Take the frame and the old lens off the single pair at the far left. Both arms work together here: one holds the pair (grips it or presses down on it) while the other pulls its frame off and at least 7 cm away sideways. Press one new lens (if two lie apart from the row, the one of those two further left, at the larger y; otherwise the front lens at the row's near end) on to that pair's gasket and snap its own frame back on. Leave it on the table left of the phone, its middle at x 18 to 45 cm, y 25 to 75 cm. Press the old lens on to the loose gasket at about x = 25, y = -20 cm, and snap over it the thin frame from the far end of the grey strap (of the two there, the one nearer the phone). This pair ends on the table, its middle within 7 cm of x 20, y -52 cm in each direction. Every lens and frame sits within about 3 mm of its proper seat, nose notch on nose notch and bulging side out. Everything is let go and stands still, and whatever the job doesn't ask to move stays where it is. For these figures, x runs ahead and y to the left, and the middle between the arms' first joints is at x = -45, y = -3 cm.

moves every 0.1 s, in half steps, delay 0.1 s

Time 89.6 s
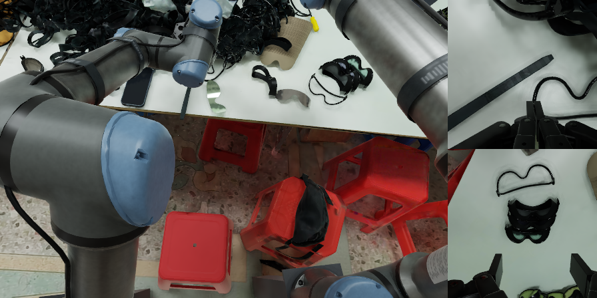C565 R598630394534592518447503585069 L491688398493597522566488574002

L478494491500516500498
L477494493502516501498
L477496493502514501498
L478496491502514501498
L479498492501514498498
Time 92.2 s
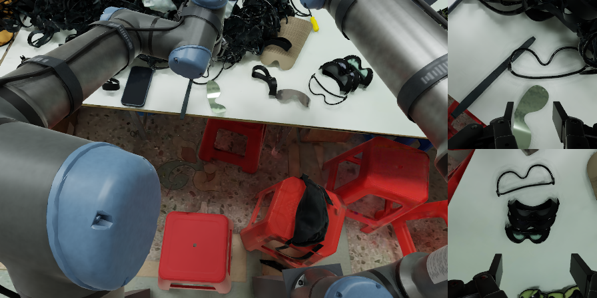C565 R598630394534592518447503585069 L496667390497597524579487560042

L790566503537590510500
L698546493525560508500
L671540478523550507500
L622528479516536504500
L604524480514530503500
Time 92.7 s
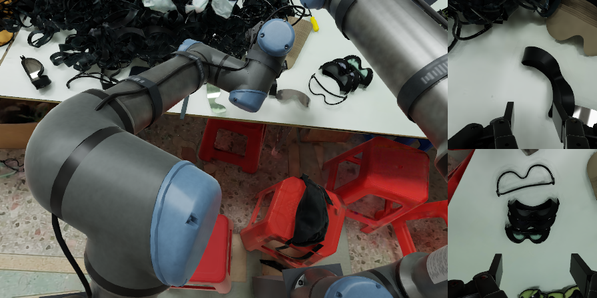C565 R598630394534592518447503585069 L545678390510589544598485509042

L526508493504508501500
hold
L501504498
L501504498
L501504498
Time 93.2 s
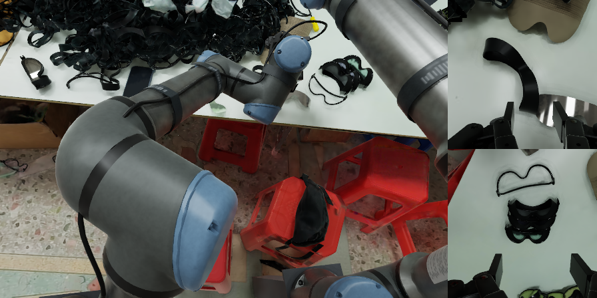C565 R598630394534592518447503585069 L553679388513588546599485500042

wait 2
L504522512
L507558531497496501500
L510572540
L503548527
L499516508
hold
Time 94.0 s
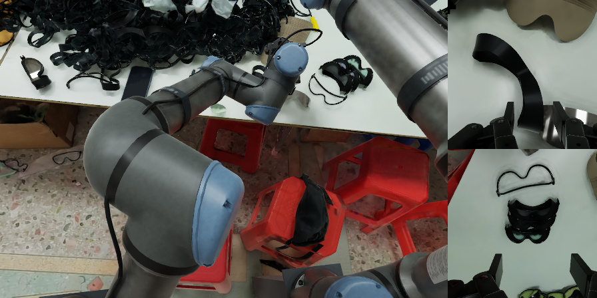C565 R598630394534592518447503585069 L555690393512588545599486502042

hold
L499496502
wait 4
L499498502502500501460
L499498502502500501460
L500500500500500500460
L501502498500500500478
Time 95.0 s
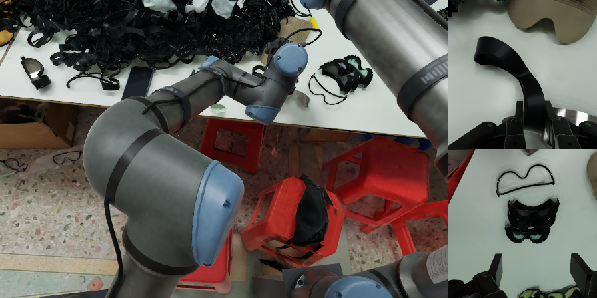C565 R598630394534592518447503585069 L554689394511588546599486502021

L501502498500500500481
L500500500500500500481
L501502498500500500481
hold
hold
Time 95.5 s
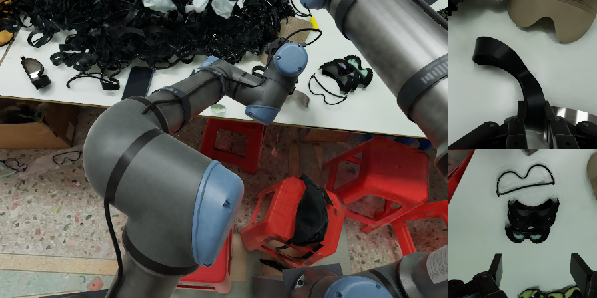C565 R598630394534592518447503585069 L554690393511588546599486502019

hold
hold
L500468500
L500436500
L500418496503510508490
L497428490504520517490
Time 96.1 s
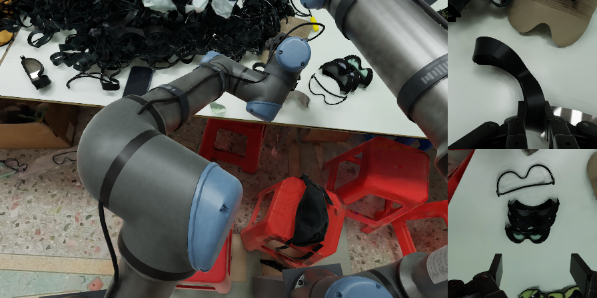C565 R598630394534592518447503585069 L554683393511588546599487501019

L497454486508528524490
L495470485509530527490
L496482483509532527490
L494484483508532529490
L496484483508532529490
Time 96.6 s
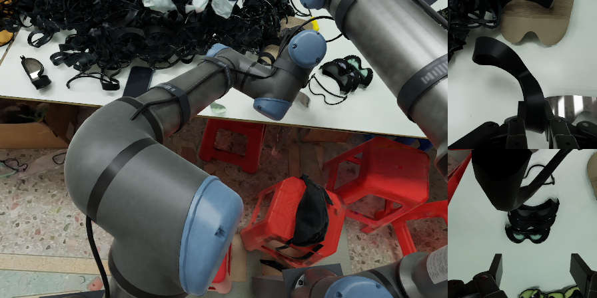C565 R598630394534592518447503585069 L554675390505587549598506479019

L496486483508532529490
L495484485509532527490
L495484485509530527490
L496484483509530527490
L496484483508532529490
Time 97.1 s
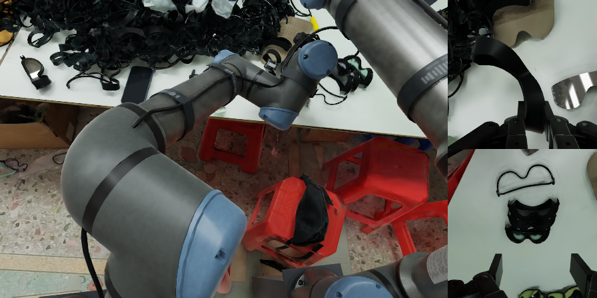C565 R598630394534592518447503585069 L553672386499584554586529457019

L494484483508532529490
L495484485508532529490
L496484483509530527490
L496484483508532529490
L496484483508532529490
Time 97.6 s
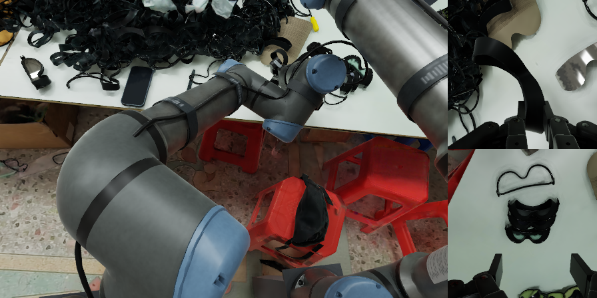C565 R598630394534592518447503585069 L552669382494580560564549441019

L496484483506532528490
L496484483507532526490
L496484483509532527490
L495484485509532527490
L496484483508530529490
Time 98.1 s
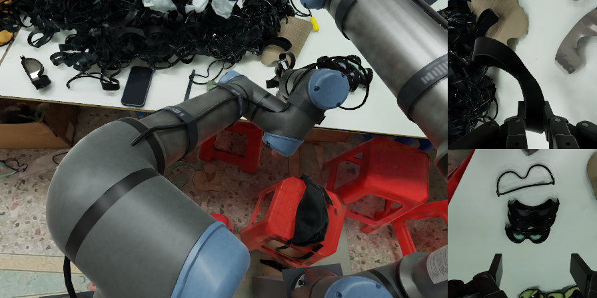C565 R598630394534592518447503585069 L551665378494575566534564431019

L496484483508530529490
L496484483508532529490
L496486483509532527490
L496484483509532527490
L496484483509530527490
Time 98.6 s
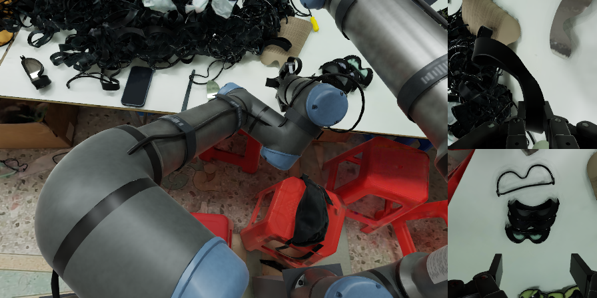C565 R598630394534592518447503585069 L550662374495569572502572431019

L496484483508532529490
L496484483508532529490
L496484483508532529490
L496484483509530527490
L498486484509530527490
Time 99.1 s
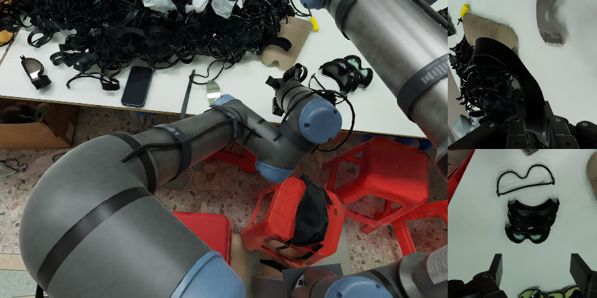C565 R598630394534592518447503585069 L549659371498564577472573438019

L498486484508532529490
L498484484506532528490
L498490489504520519490
L498494495502508507490
hold
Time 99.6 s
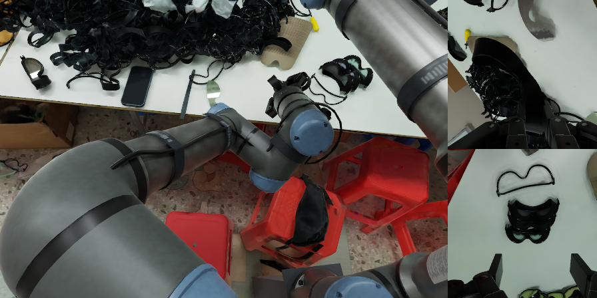C565 R598630394534592518447503585069 L549657367504560580444567452019

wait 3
R490508498497500503500
R465528491485506511500
R433554480470514523500
R402572466456524530500
R386574451449532532500
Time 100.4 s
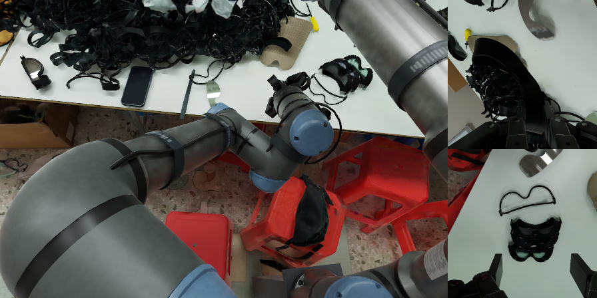C565 R591636391526596505451508587069 L549656367504560580444567452019

R381562443446538528500
R389544442448538523500
R409528452455532517500
R439514468470522510500
R473506487485510505500
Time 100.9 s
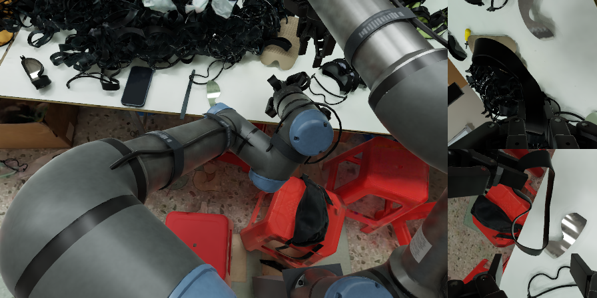C565 R567647380503593464471535589069 L548656367504560580444567452019

R493502497
hold
hold
hold
R498532489
R495582464497504501500
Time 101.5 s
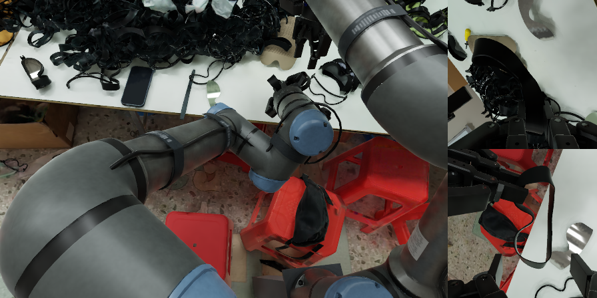C565 R565648378500592460473539588069 L548656367504560580444567452019

R495602451497506501500
R495560468
R497516490
R497494501
hold
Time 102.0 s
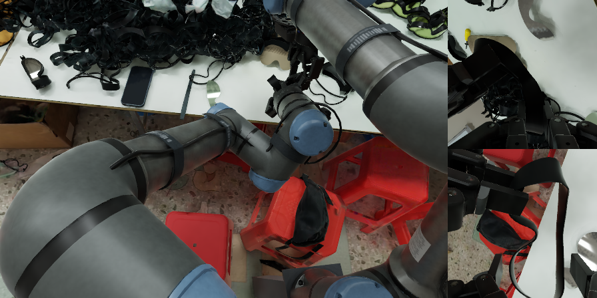C565 R564661372499591459476540588069 L548656367504560580444567452019

hold
hold
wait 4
R500500500500500500460
R500500500500500500460
R500500500500500500460
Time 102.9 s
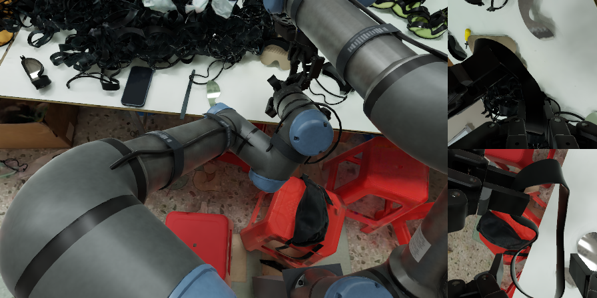C565 R564661372499591459476539589060 L548656367504560580444567452019

R500500500500500500460
R500502500500500500460
R500502500500500500460
R500502500500500500460
hold
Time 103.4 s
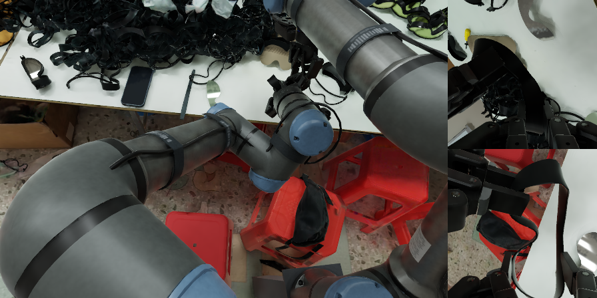C565 R564661372499591459476539589051 L548656367504560580444567452018

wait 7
L500500500500500500521
L500500500500500500521
L500500500500500500521
L500500500500500500511
hold
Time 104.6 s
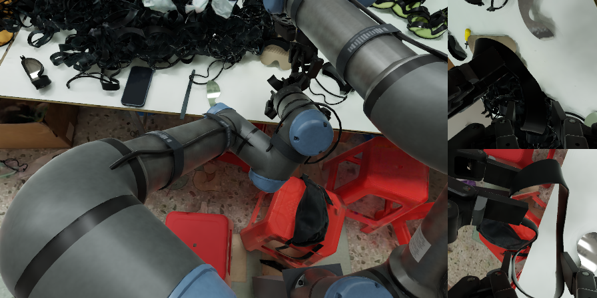C565 R564661372499591459476539589051 L548656367504560580444567452039

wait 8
L500484478
L498466454
L493450435
L487448433501498498500
L456442448498492495500
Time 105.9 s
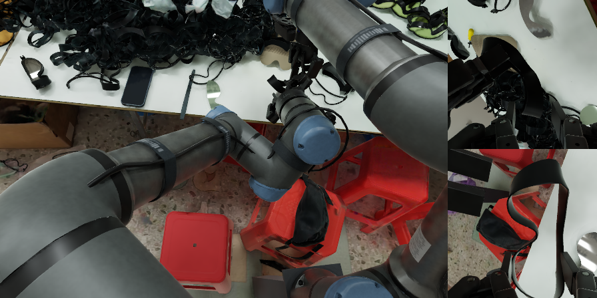C565 R564661372499591459476539589051 L548650359504560580444568452039

L428436464495486492500
L403432480492484488500
L399434484492482488500
L394434485492482488500
L396434486494482489500
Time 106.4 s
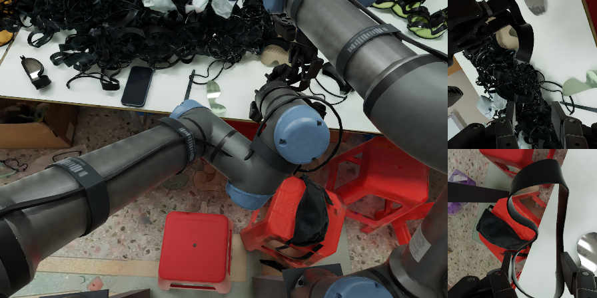C565 R564661372499591459476539589051 L530635352500563578455569444039

L394434485494482489500
L396436486492482488500
L396434486492482488500
L396434486492482486500
L396434486492480488500
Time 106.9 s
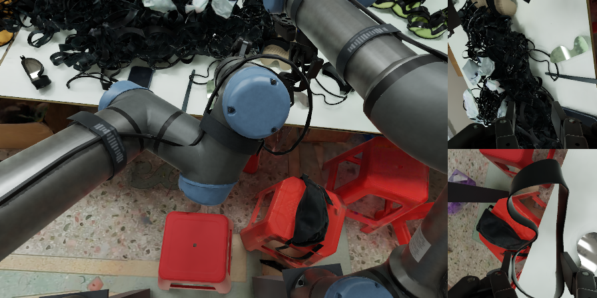C565 R564661372499591459476539589051 L506619349495567574470569434039

L396434486492480488500
L396434486492482488500
L395434487494482487500
L397432488494482487500
L398432486494482489500
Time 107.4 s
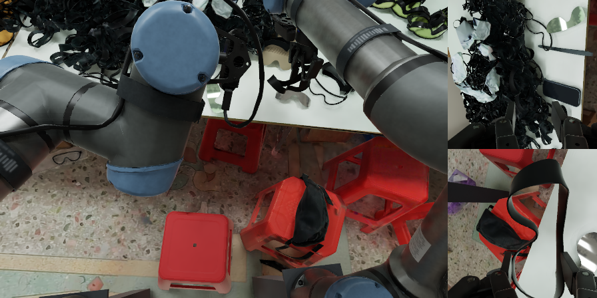C565 R564661372499591459476539589051 L482604346491572569487567427039

L398432486492482488500
L396434486492482488500
L435458492495488492500
L472482495499494497500
hold
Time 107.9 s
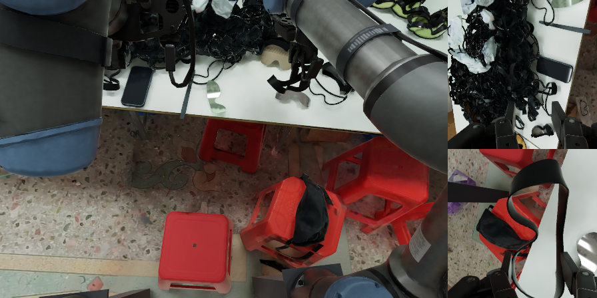C565 R564661372499591459476539589051 L462591343489576564502564423039

hold
L502504501
L502504501
hold
hold
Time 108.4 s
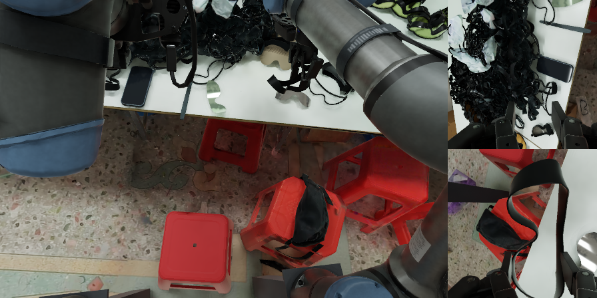C565 R564661372499591459476539589051 L462591343488576564502564424039

hold
R497500501499496502490
R491504507503490503490
R480510514505478508490
R467518524511466511490
R457522528514454514490
R447528533515446517490
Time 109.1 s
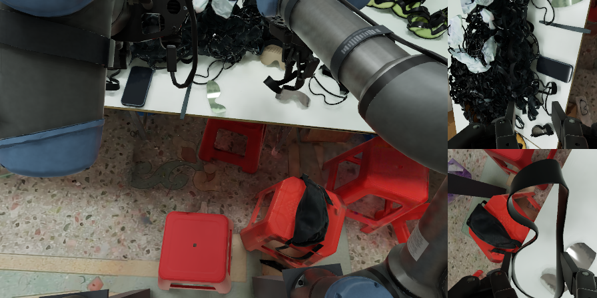C565 R560663375500593463460534585051 L462591343488576564502564423039

R438530534517440517490
R430532537517434517490
R425530538519428516490
R422528536519426516490
R419528533518426515490
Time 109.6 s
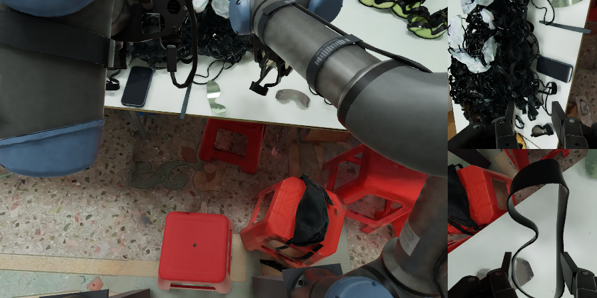C565 R545670384503597477419516557051 L462591343488576564502564423039

R418528530516426513490
R421524527517428511490
R425520522518432509490
R431516518516440508490
R439514515513446505490
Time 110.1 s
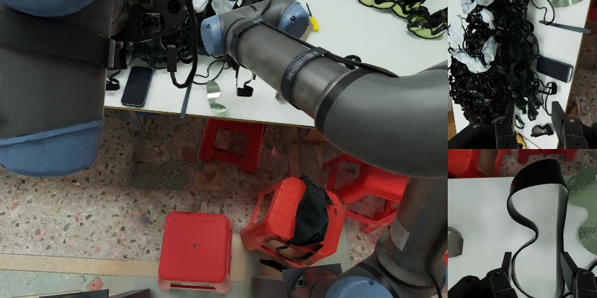C565 R526675390502600492400502505051 L462591343488576564502564423039

R451512511511456504490
R463510507507466503490
R477506504506480502490
R489502502502492501490
hold
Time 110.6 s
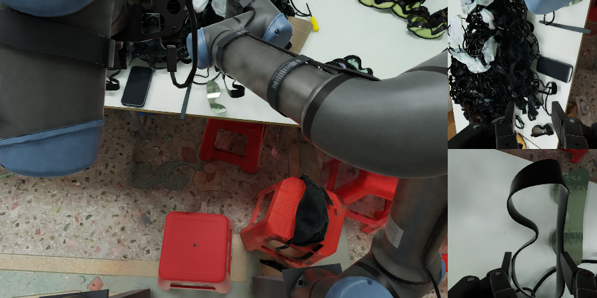C565 R517678392500600500403500477051 L462591343488576564502564423039

hold
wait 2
R472528494
R423582479
R402606471500502500490
R436572477
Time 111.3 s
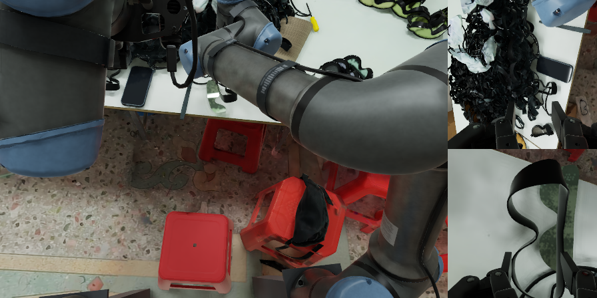C565 R509686390500600500403500477051 L462591343488576564502564423039

R481522493
hold
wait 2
R500508500
R500514500
R500518500
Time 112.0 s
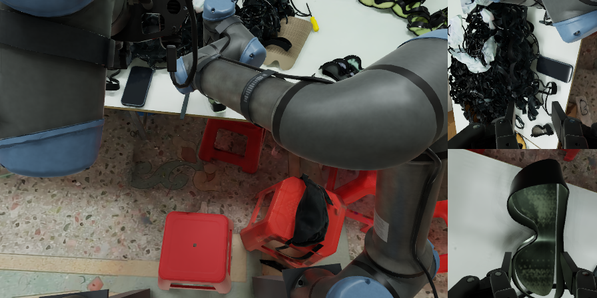C565 R504692388500600500402500478051 L462591343488576564502564423039

R500516500
R502510501
R503506499
hold
hold
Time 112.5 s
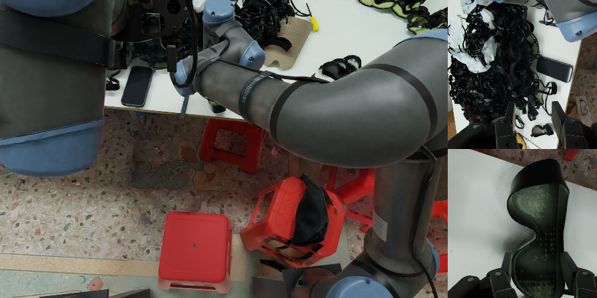C565 R504694388500600500402500478051 L462591343488576564502564423039

R501470498
R501440498
R503412499
R503408499500502500490
R517414485500512500490
